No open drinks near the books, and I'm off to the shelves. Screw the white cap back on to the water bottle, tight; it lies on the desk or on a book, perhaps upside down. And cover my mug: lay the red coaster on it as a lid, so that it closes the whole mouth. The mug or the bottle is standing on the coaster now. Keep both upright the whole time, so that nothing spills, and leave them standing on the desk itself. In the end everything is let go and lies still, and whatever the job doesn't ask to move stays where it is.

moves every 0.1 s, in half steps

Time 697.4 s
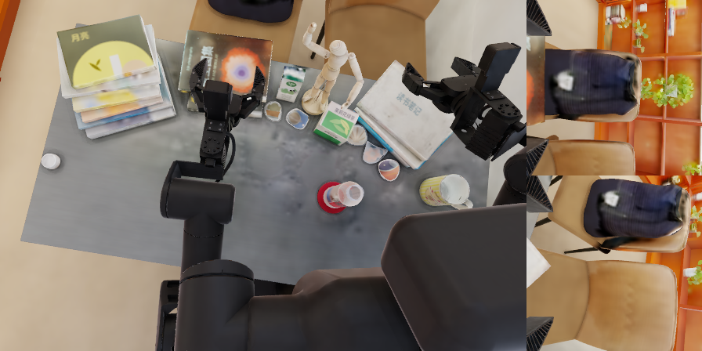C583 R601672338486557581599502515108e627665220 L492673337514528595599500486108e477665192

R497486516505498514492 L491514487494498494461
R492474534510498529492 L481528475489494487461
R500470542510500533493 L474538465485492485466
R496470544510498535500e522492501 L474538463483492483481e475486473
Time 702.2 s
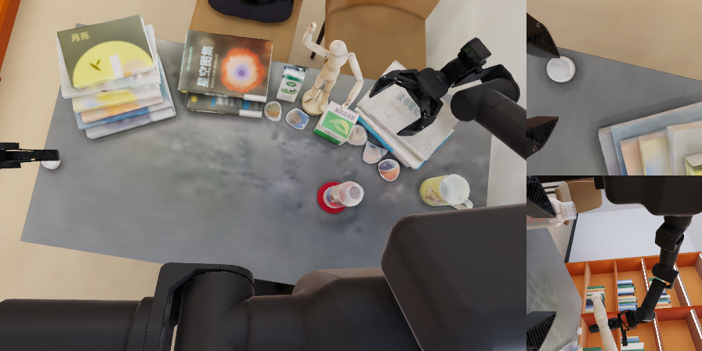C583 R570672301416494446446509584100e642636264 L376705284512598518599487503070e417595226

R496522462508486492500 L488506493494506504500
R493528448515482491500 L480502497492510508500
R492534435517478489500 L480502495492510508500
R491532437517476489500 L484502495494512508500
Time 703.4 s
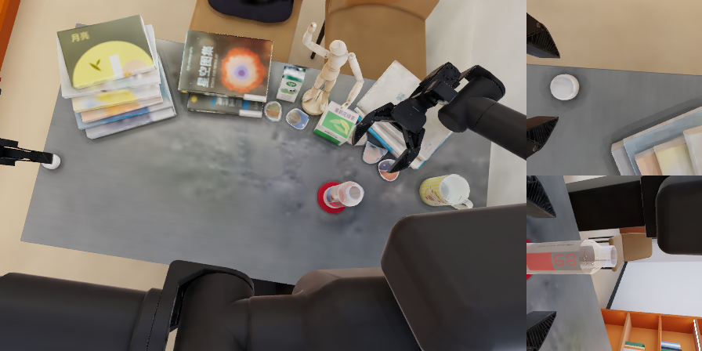C583 R567686277438520424422500563100e644633265 L371706284503600508599498488070e418592234

R495510480506492496500e499482514 L498502498498504502500
R501508484504492496500
R501508486504494496500 L498502498498504502500
R497506486504494498500
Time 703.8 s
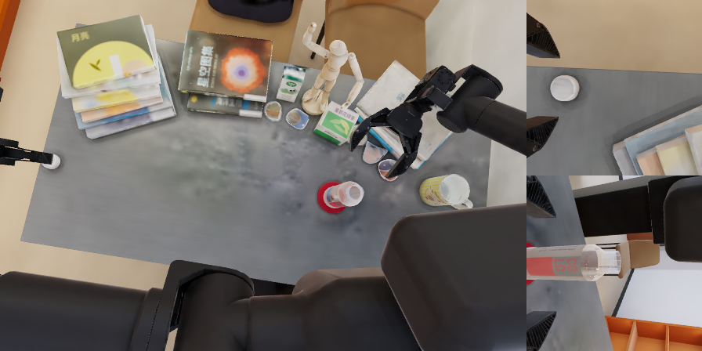C583 R566687274442524422420500559100e644631266 L370706284502600507599499486070e419592234

R499506486504494498500 L498502498498504502500
R499508486504494498500
R498504492
Re498490508
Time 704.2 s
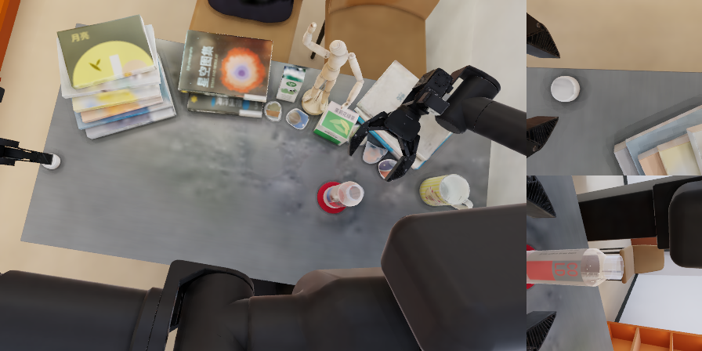C583 R566688272445526421418500557100e644631267 L370706284502600506599499485070e419592235

Re498490508
hold
hold
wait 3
R491502485 L502506500
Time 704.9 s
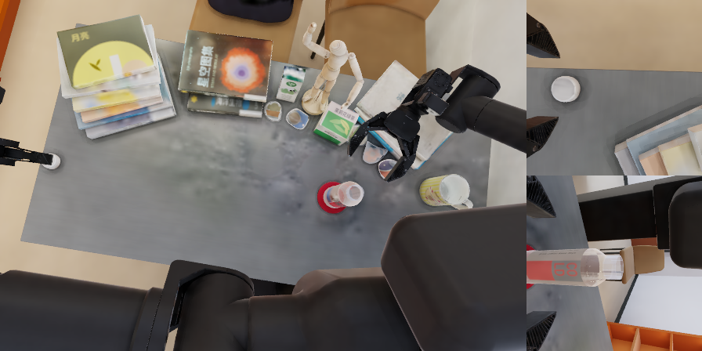C583 R565689271445527421418500557100e644630267 L370707284502600506599499485070e419592235

R481502473 L502512500
R474504457 L502524502500500502500
R471508450 L500532502
R473508452 L500538500
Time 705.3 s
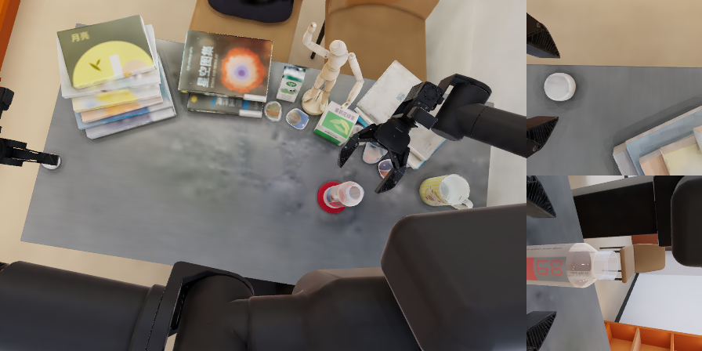C583 R560690264445527421418499557100e645630267 L371712284501600506599500484070e420594238

R476510455 L498538498
R480510461 L498536498
R484508467 L498532498
R489506475 L496524500
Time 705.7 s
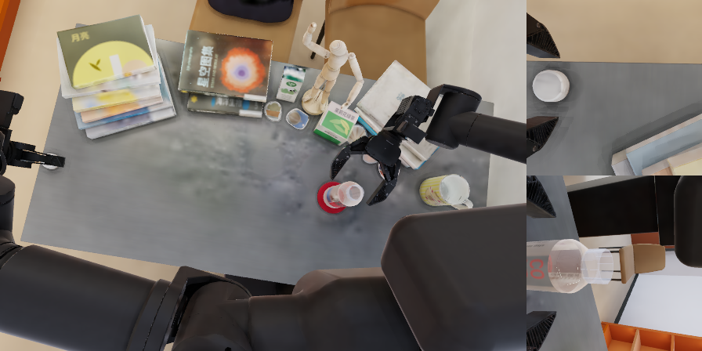C583 R555691257445527421418499557100e645630266 L371718284501600506599500484070e421598241

R491506479 L496518500
R497504488498500500460 L498510500500500500460
R500502494498500500460 L500504500500500500460
R500500496498500500460 L500500502500498500466
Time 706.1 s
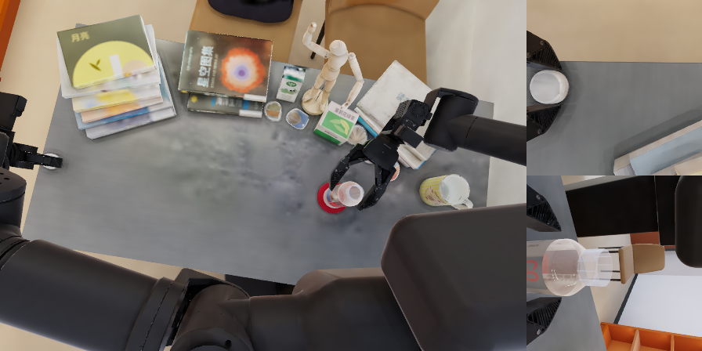C583 R555692256445526421418500557069e645631265 L371720284501600505599500484041e422600243

R500500496500500500470 L500498504500498500485
R500500496500500500483 L500498504502500500489
R502500496500500500490 L500498504502500500489
R502502498500500500492 L498498502500498500489
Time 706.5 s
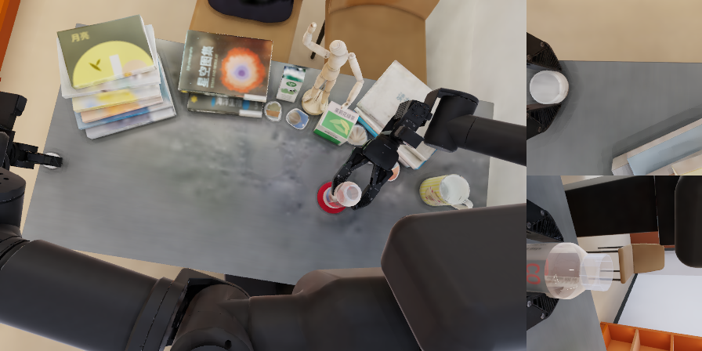C583 R554692256444526421418500557053e646631265 L371720284501600506599500484039e422600243

R502502498500500500493
R500502498500500500493
hold
L500486500
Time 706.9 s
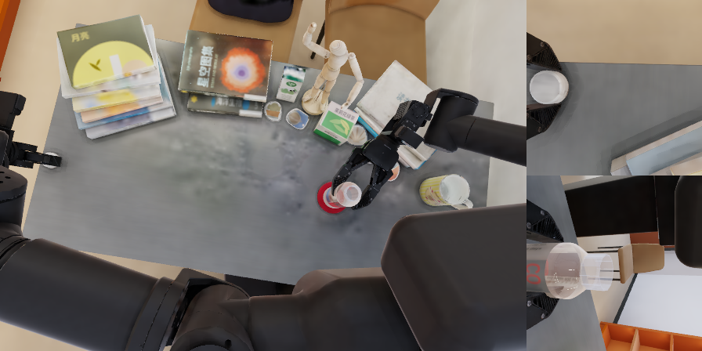C583 R554692256444526421418499557053e646631265 L371720284501600505599500485039e422600243

L500476500
R502500500500500498504 L500472502
L500476502
R502500500500498500490 L500480502
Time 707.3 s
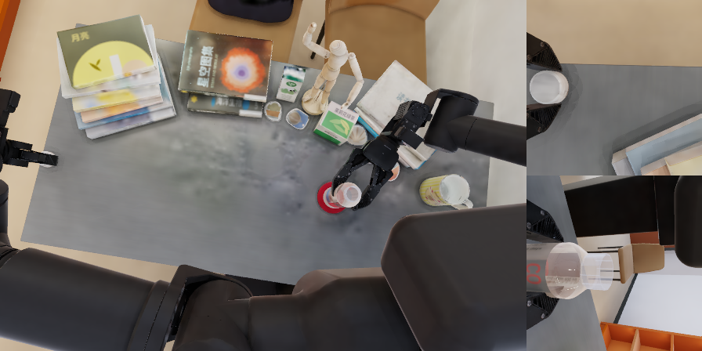C583 R555692255445526421418500557052e646631265 L371715284501600505599500485039e421596240

L500484500
R500500500500500500504 L500484500
L498484500
L500486502
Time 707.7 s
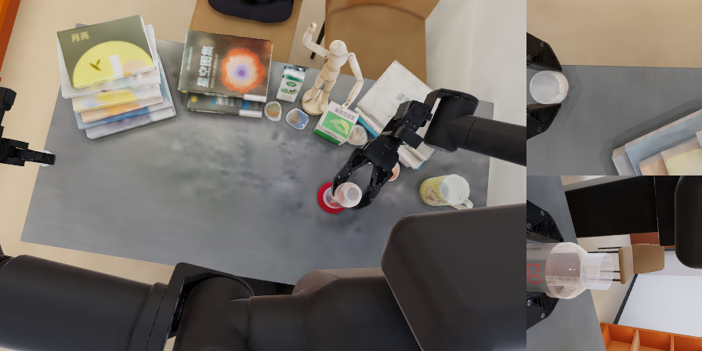C583 R555692255445526421418500557052e646631265 L371712284501600505599500485039e420595239

L500492500
hold
hold
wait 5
R490494503500504500500 L510472497500504500490
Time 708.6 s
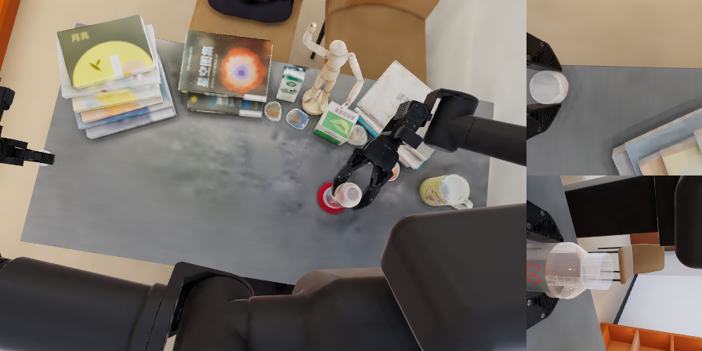C583 R554692255445526421418500557052e646631265 L371711283501600504599500484039e419593237

R482486505500506500500 L524446493
R484486505 L526454507
R477484509500508502500 L529458514506504498490
R481490509500508502500 L520472503
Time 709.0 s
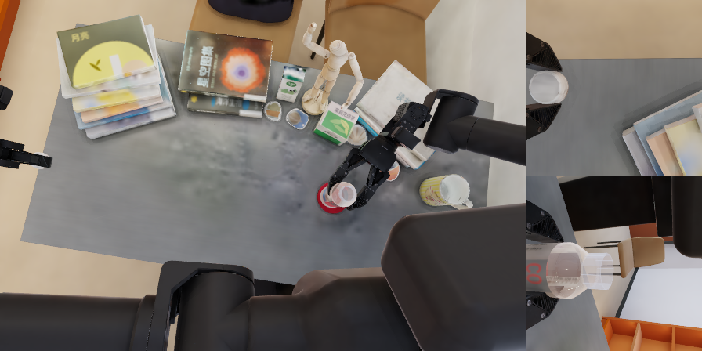C583 R551691256442527423421501561052e647630265 L375703282501600504598500482039e417589228

R477486509500508502500 L536462506504506498490
R467486510502512502500 L542450496502508500490
R475486509502508502500 L528462500
R473486509500510502500 L524462493500506500490
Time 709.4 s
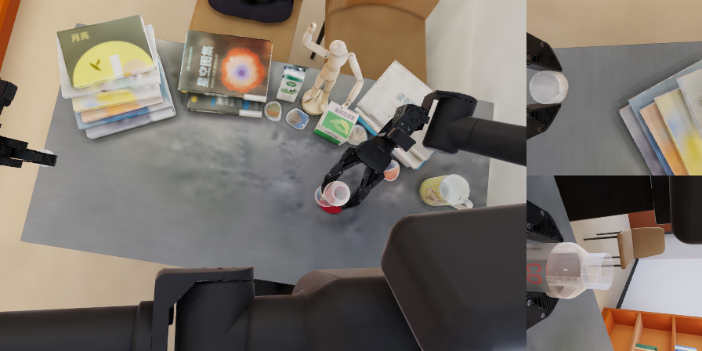C583 R547690257437527427425501566052e647629265 L382696281502600505598499478039e418580224

R461486514500514502500 L543460486498508500490
R455484514500516504500 L549444489500510502490
R471486508502510504500 L530466494500506500490
R470488506500510502500 L531470492500506500490
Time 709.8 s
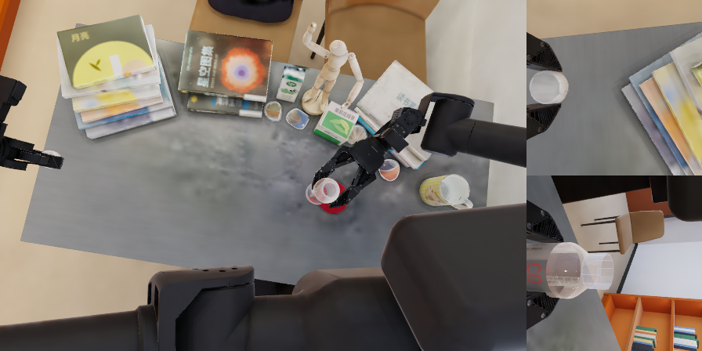C583 R540689258431527433431501572052e647629265 L390688279502600504596499473039e420569222

R457490512500516502500 L545462486500510500490
R453486511500516504500 L549452491500510500490
R449486509500516504500 L551454489500508500490
R445486509500518502500e499514490 L555456489500510500490
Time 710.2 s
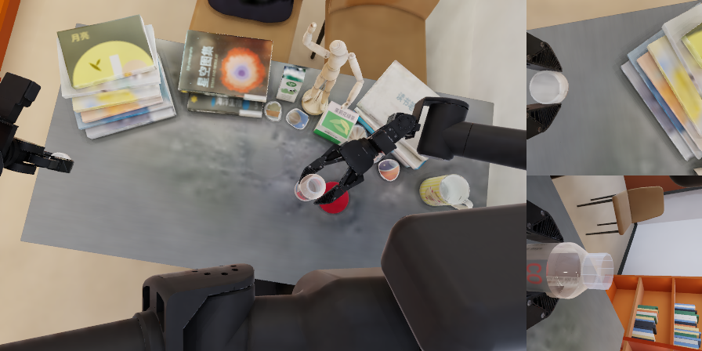C583 R531689261423528442440501580052e647630265 L400679276503600504594498467039e424560218

R454486507500516502500e499514490 L547462491500508500490
R451484509498518504500 L547462491500508500490
R445490513500520504500 L553460487500510500490
R454486505500514504500 L542468492500508500490e513478477
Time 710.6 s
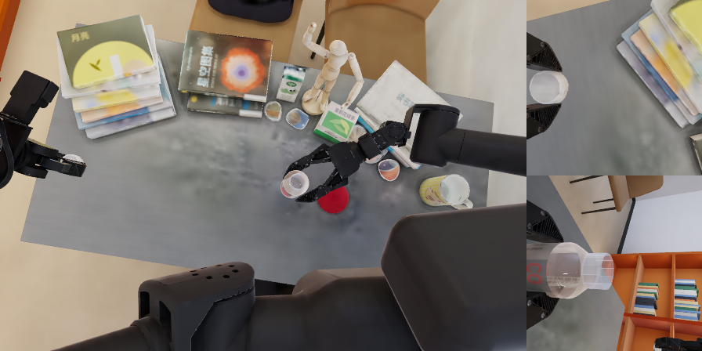C583 R522688263416528453451500587052e646632264 L410672274504600503592498461039e428552215

R454486505500514504500 L540470492500506500490e511482479
R445488513500520502500 L550464495500508500490
R435488510498522504500 L556460493500508500490
R433486508498522504500 L556462493500508500490
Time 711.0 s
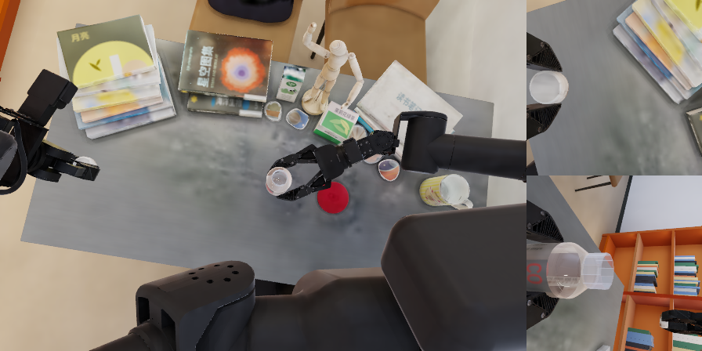C583 R511689266410528466464500593052e644635264 L421666272504600502590497457039e432548211

R431488510498524504500 L556464493502508500490
R429484510500524504500 L556466495502508500490
R429488510500524504500 L556468495
R429486508498522504500e465538488 L554470497500504502490
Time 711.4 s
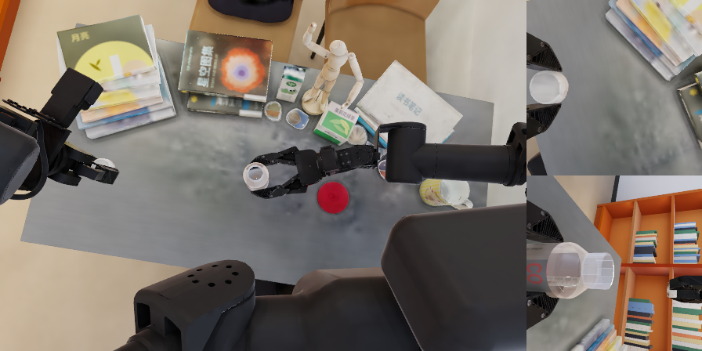C583 R498689269406528483482500598052e638639264 L432659270505600502588496453039e436543208

R429488508498524504500e461542486 L552474499
R427486512498526504500 L550478499502504502490
R427490508498524504500 L548480499e508492494
R427488510500524504500 L548484501e508494500
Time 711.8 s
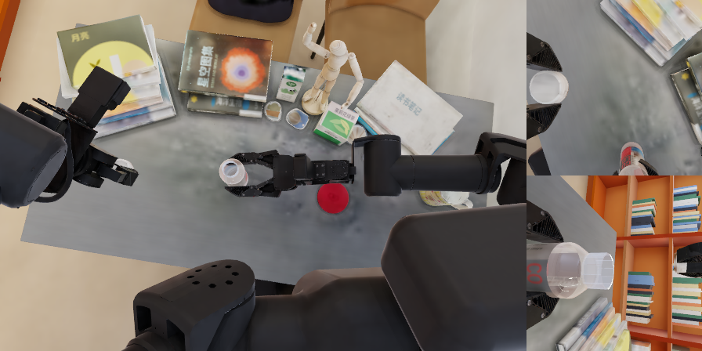C583 R484689272404528500500499600052e629647262 L442655269504600502588497452039e439540207

R427494512500524504500 L548488505500500500490
R427494512498524504500 L544492504500498500490
R429496512498524504500 L540498504500494502490
R429496512498524504500e430540466 L542504506502492502490
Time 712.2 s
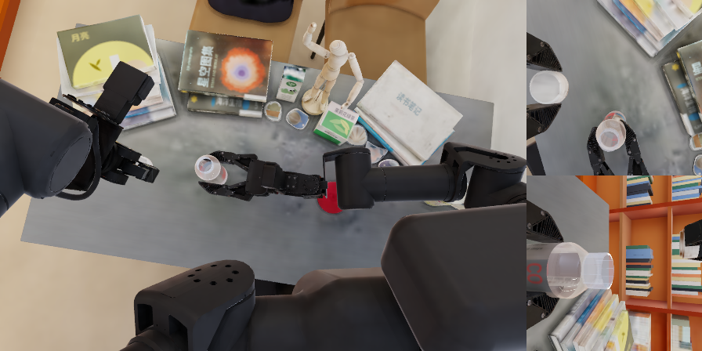C583 R471690275405527517518499598052e617653259 L452654271504600503589498455039e441538210

R456494506498514502500e457526474 L524504503
R462496504498514504500 L520508505500494502490
R461500516500518502500 L524512509500488502490
R456498506498514504500 L526514507500490502490
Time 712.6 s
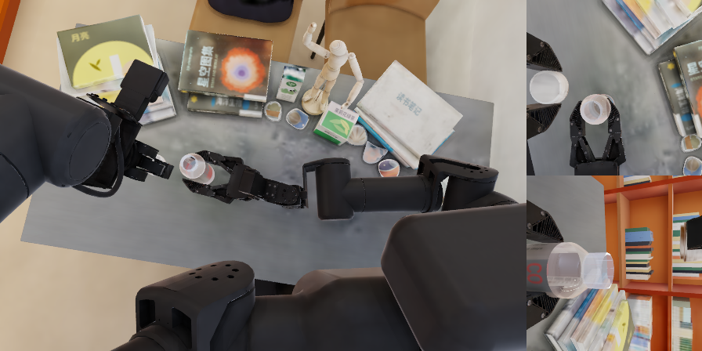C583 R463692277408527527528499596052e608658255 L457656272503600504592499461039e443536214

R472494504498508504500 L514508505
R484498507498506502500 L512510505500494500490
R486498507500506502500 L512514509500490500490
R486498505 L512514509500490502490
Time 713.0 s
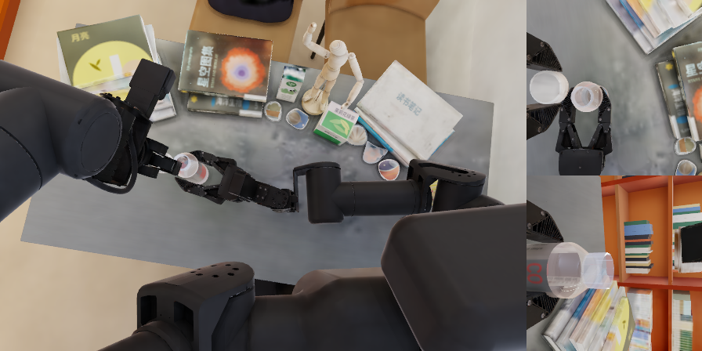C583 R460693277409527531532499595052e603659253 L459658274503600505594499466039e444535218

R488496503498504502500 L510512507500492502490
R490498503 L508512504500494502490
R488496503498504502500 L508512504500494502490
R490498505500506502500 L510510505500492500490
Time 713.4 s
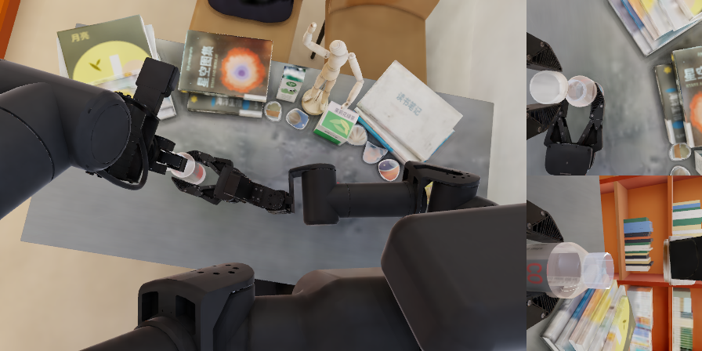C583 R458693278409527533534499594052e601659252 L461660275502600506596500471039e445535221

R492500504 L508508504500494500490
R496500502 L504506502
hold
hold
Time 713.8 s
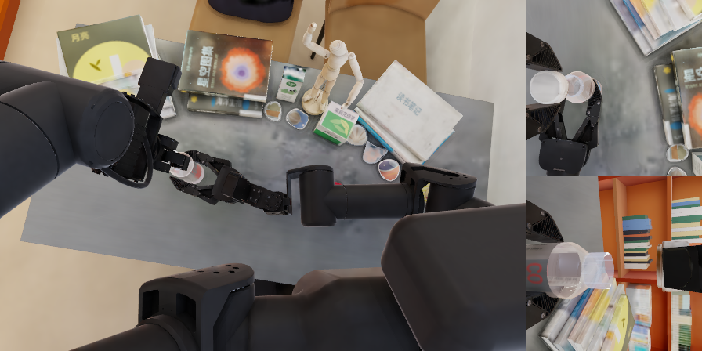C583 R457693278410527534535499594052e600660251 L462661276502600506596500473039e445535223

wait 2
R502500502498500504500 L502508502
L504516502
R504500502500500504500 L506518502
R504500500 L506514500
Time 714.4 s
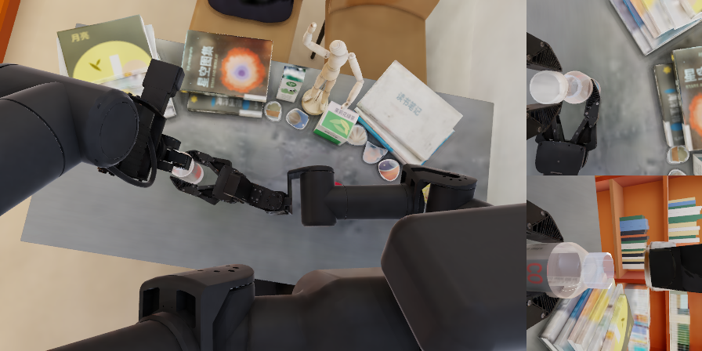C583 R457693278409525534535501594052e600660251 L462664276501600506596500473039e445535225

R504500500502500504508 L506512502
R504500500 L506512502
R504500498 L506514502
R504500498500500504500 L506512502
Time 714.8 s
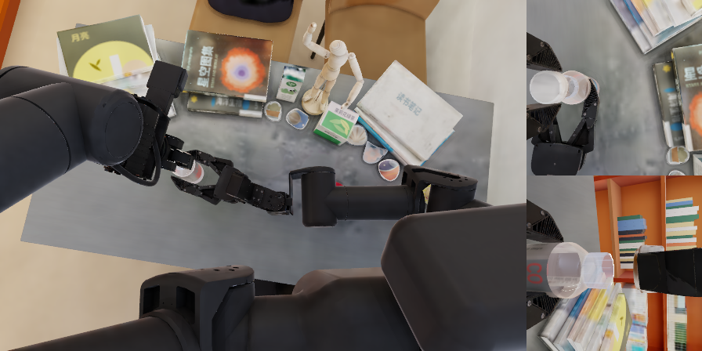C583 R458693278409523534535501594053e601660250 L463666277501600506596500473039e444536227

L504508500
hold
hold
hold
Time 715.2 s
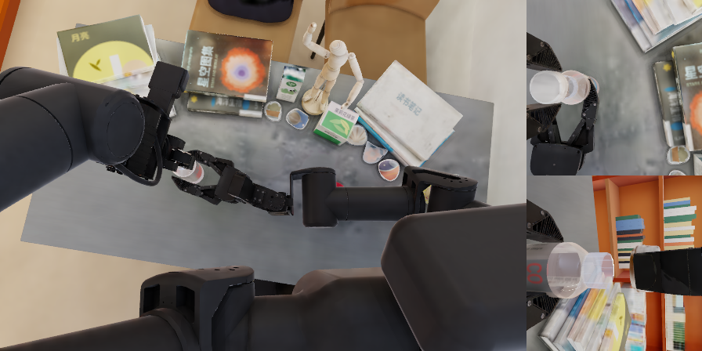C583 R458693278409522534535501594053e601660250 L464667277501600505596500473039e443537228

L500512502
L498522504
L498526502
L498524500
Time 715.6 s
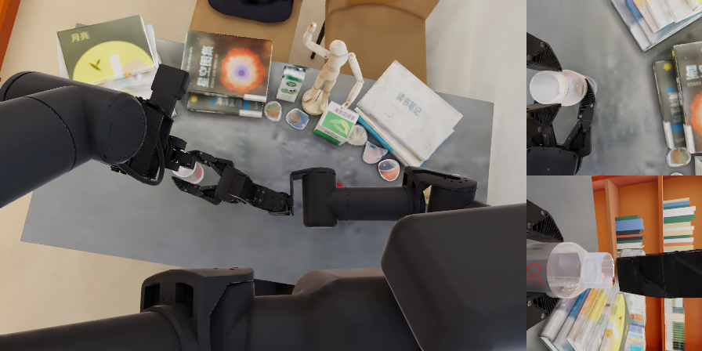C583 R458693278409522534535501594053e601661250 L464670277502600506596500473039e442539231

L498524498
L498524498
L500522498
L498520500
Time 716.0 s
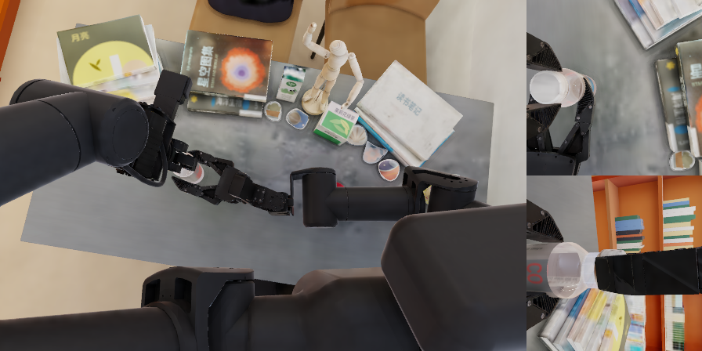C583 R458693278409522534535501594053e601661250 L464675277502600506596500473039e440542233

L498512500
L498510500
L498512502
L498512502
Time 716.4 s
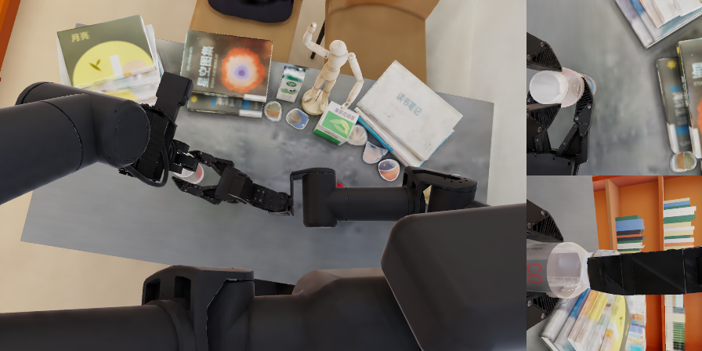C583 R458693278409522534535501594053e601661250 L464676277502600505596500473040e439543235

L498512500
L498512500500516500490
L498510500500534500490
L498508498500540500490
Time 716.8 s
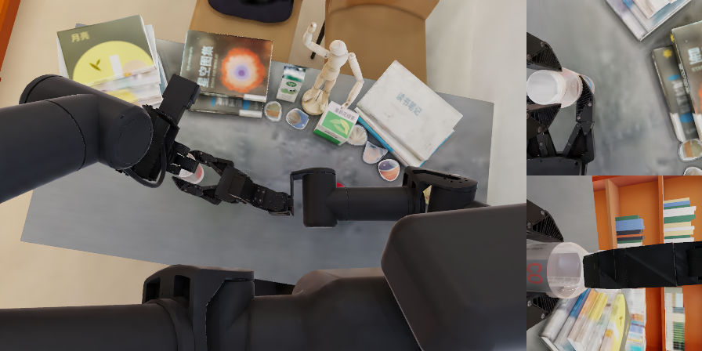C583 R458693278409522534535501594053e601661250 L464678278503600506591500458040e439544235

L498504498500538500490
L496504498500538502490
L496504498500540502490e484516495
L496504498498540500490e482516493
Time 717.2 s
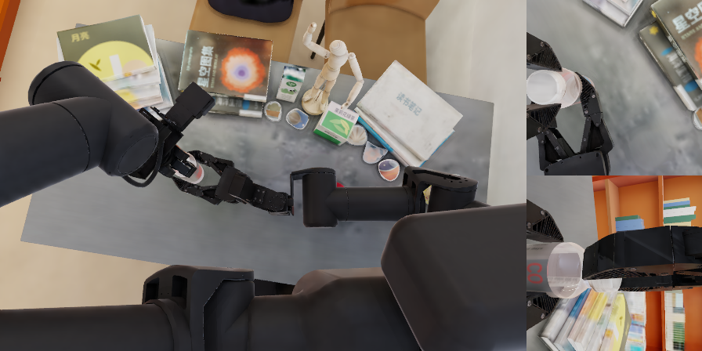C583 R458693278409522534535501594053e601661250 L464678277504600504575500434040e437545235

L496504498498540500490
L496504500500540502490
L496504500502538502490
L496502500500540500490
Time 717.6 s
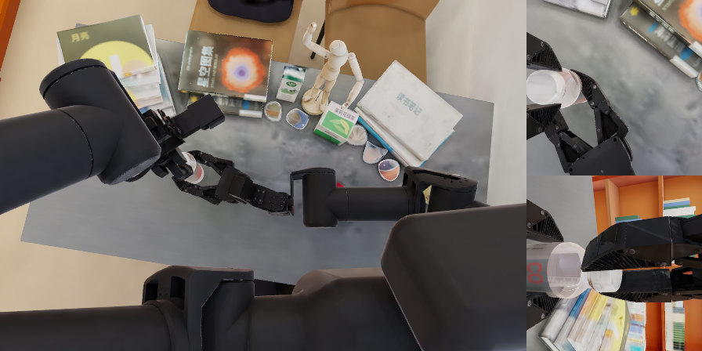C583 R458693278409522534535501594053e601661250 L464678277505600503552500415040e436546234

L496502500500540500490
L496504500500538500490
L496504500502538500490
L496502500502538502490e494504492
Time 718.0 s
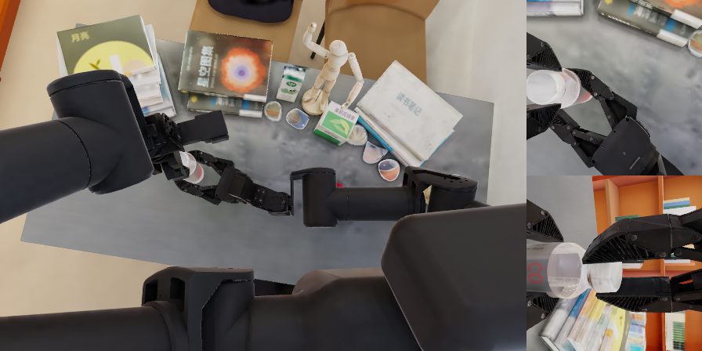C583 R458693278409522534535501594053e601661250 L464678277506600501525500403040e436546232

L494502498500538502490
L496504500500538500490
L496504500500538500490
L496502500500538500490
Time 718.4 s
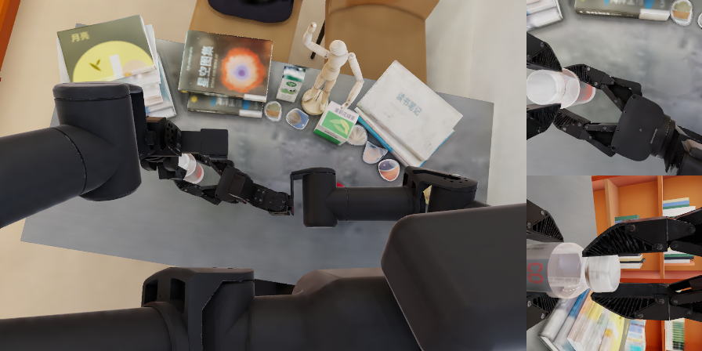C583 R458693278409522534535501594053e601661250 L464678277506600500496500400039e436546232

L496502500500538500490
L496500500500538502490
L496500500500540502490
L496500500500540500490e498504502
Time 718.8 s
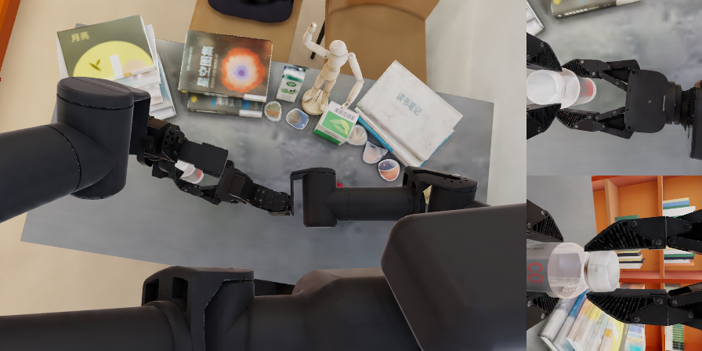C583 R458693278409522534535501594053e601661250 L464679277505600498467500406039e437545233

L496500502500538500490e494506502
L496500502500538500490
L496500504500540500490
Re501504490 L498502504500540500490
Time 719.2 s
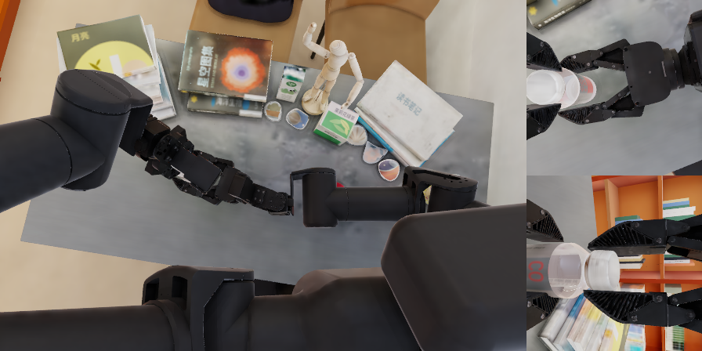C583 R458693278409522534535501594054e601661249 L464679277505600496441500419039e436546234

Re501504490 L498502502500540502490
L498500502500540502490
L498498504500540500490
L500498506502538500490
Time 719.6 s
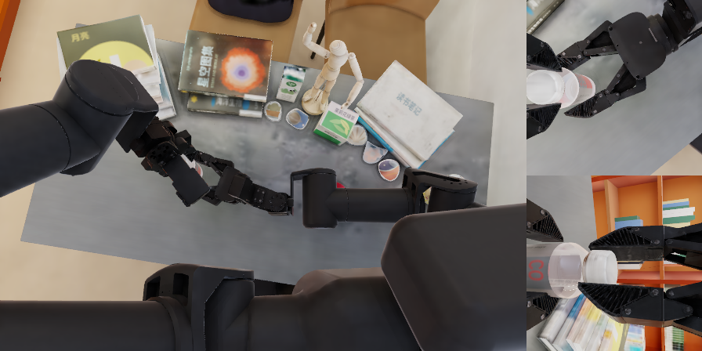C583 R458693278408522534535501594054e601661249 L463679276503600495420499439039e437547237

R502502502 L500498506502538500490
L500498506502540500490e496510508
L500500506500540500490e493512510
L500500506500540500490
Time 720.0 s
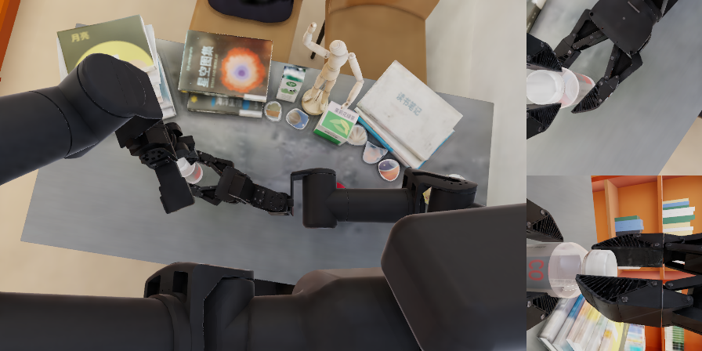C583 R458693278408522534535501594054e601661248 L463679276502600494406499465039e436548239

L502498506502540500490
L502498506502540500490
L502498506500540500490
L502498506500522500490
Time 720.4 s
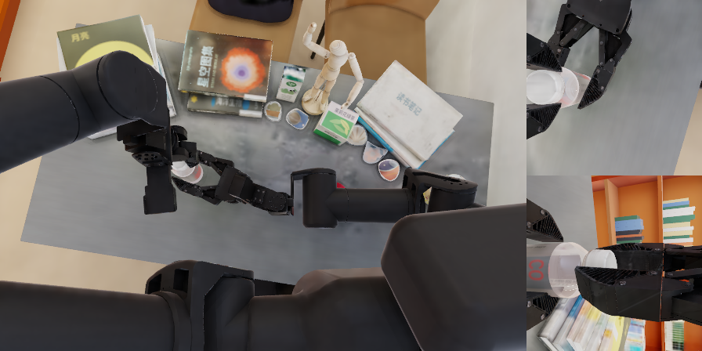C583 R458693278409522534535501594054e601661248 L463679276500600494400499491039e437549241

L502498506502506500490
L502498506
L500498506
L500498506
L500498506
L500498504
L500498504
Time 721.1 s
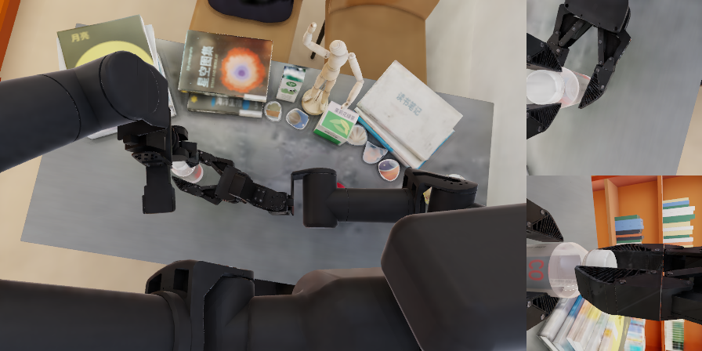C583 R458693278409522534535501594054e601661248 L463679277500600494400499493039e437549241

hold
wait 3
L500500502500516500490
L500500502500532500490
L502500500500538500490
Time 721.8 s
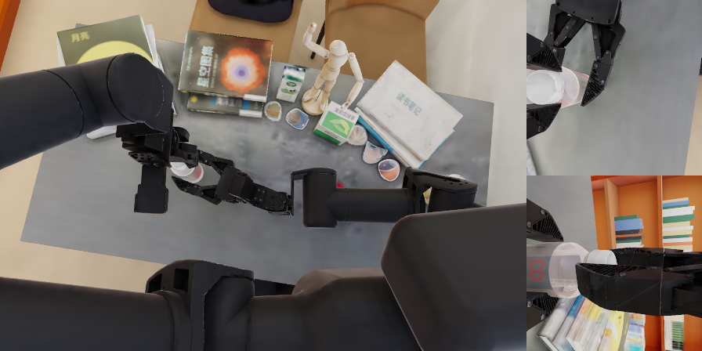C583 R458693278409522534535501594054e601661248 L463679277499600494400500507039e437549242

L502500500500538500490
L502502500500538500490
L502502498500538500490
L502502498498538500490
